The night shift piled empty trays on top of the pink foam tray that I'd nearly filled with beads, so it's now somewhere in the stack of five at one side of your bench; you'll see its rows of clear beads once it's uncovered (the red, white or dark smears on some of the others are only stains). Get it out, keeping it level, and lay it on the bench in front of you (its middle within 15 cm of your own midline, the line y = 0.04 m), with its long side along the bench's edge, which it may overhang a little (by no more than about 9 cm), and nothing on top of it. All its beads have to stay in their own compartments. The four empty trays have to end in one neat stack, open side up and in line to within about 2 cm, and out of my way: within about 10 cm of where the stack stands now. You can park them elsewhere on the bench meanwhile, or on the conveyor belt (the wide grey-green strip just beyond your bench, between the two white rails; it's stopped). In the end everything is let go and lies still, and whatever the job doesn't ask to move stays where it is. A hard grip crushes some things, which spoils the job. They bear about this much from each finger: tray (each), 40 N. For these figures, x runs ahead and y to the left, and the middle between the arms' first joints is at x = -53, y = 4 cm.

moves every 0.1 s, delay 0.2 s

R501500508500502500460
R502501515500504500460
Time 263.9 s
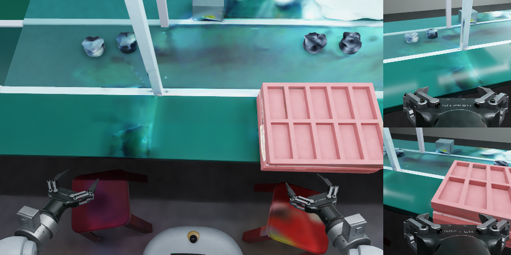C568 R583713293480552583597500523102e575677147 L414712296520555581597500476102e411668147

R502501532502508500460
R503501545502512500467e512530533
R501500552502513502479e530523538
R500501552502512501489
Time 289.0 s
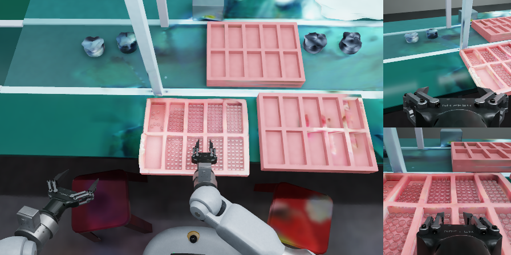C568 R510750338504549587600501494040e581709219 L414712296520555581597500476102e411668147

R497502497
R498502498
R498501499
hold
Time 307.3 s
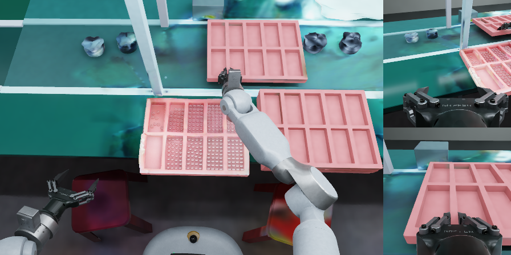C568 R536740415504551586600501495015e577686273 L414712296520555581597500476102e411668147

R501487501
R502493502
R502496502
R503497501
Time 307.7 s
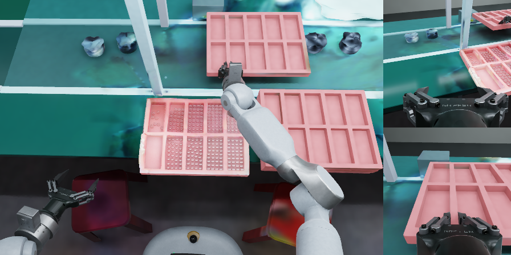C568 R535731415503550587600501496015e580684273 L414712296520555581597500476102e411668147

R503497501
R503498501
R502498501
hold
hold
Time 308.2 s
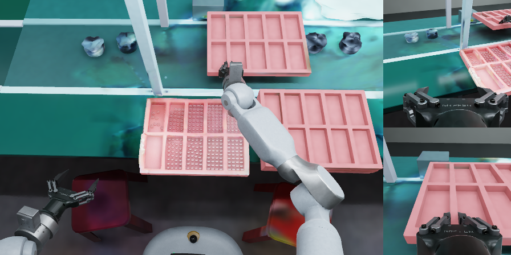C568 R536731416503550587600501496015e580684273 L414712296520555581597500476102e411668147

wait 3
R500494499
R501488498
R508486485
R515487473
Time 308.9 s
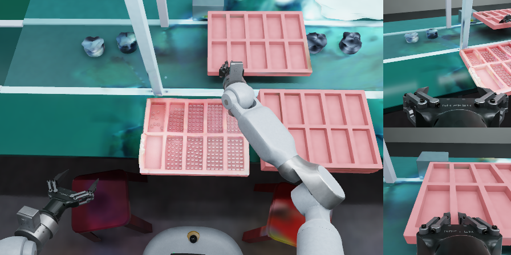C568 R536729415503550587600501496015e582684272 L414712296520555581597500476102e411668147

R524495456e543505467
R527499446e548504459
R530501440
R527502439
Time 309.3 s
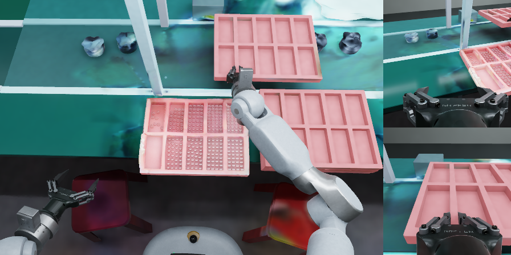C568 R544725403504550587600501495015e593685263 L414712296520555581597500476102e411668147

R529500440
R530500440
R530500440
R530501440
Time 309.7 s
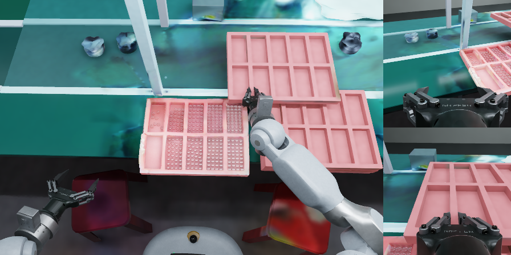C568 R556725379504550587600501495015e611684243 L414712296520555581597500476102e411668147

R530501439
R531501439
R530501439e531452451
R531502439e528443457
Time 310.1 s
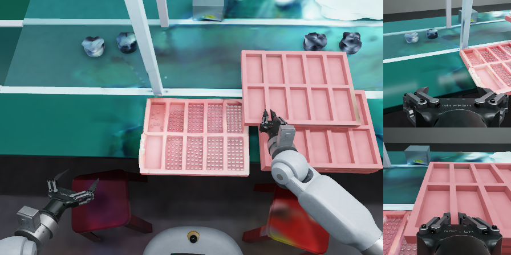C568 R569725355504549587600501495015e626671223 L414712296520555581597500476102e411668147

R529504441
R528506443
R520513457
R513519469
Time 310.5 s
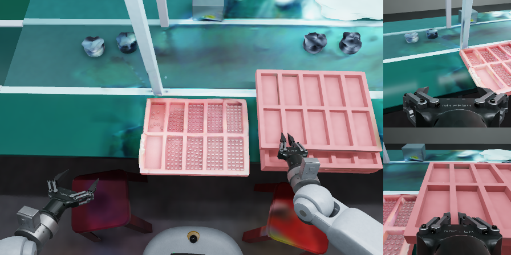C568 R581724332504548588600502495015e636649208 L414712296520555581597500476102e411668147

R506519483
R504516493
R501509498500500500526
R500506498500500501526
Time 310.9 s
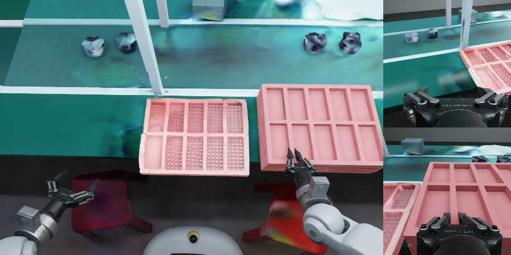C568 R585729322503549587600501496015e639637207 L414712296520555581597500476102e411668147

R499504497499500501520
R500505497499500500506
R500504497
R500504497
